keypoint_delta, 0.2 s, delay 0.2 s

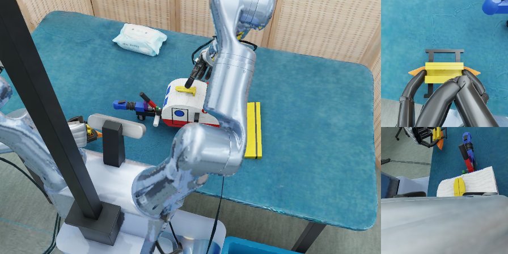R 5 838 785, -75 62 -24, 15 51 85, 52, tips -11 91 123, -25 131 144, -25 80 84, -39 82 69, -57 80 62. L -335 987 714, 6 86 50, 99 1 -13, 54, tips 31 87 124, 57 130 143, 46 80 85, 53 84 62, 67 80 48. Camera 1058, 1 80 59, 100 -1 0

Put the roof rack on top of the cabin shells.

R474510460462459549476468528t500500500 L506475540468514470557522448i500500500
